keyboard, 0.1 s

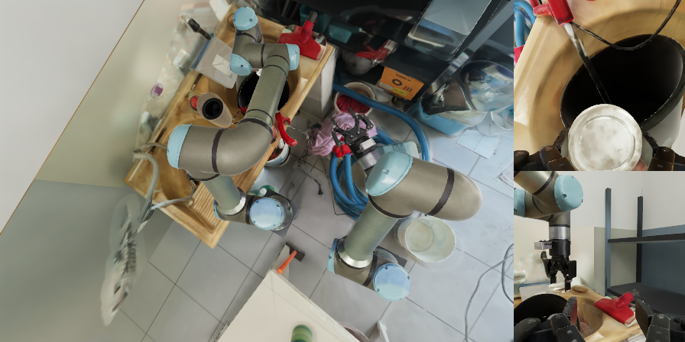R 88 980 332, -46 0 89, 89 0 46, 65. L -212 1060 591, 0 100 -1, -99 0 14, 74. Camera 1407, -22 97 13, 97 23 0

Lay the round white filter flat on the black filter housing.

R> x1 L> a24 r19 s20 q3 x14
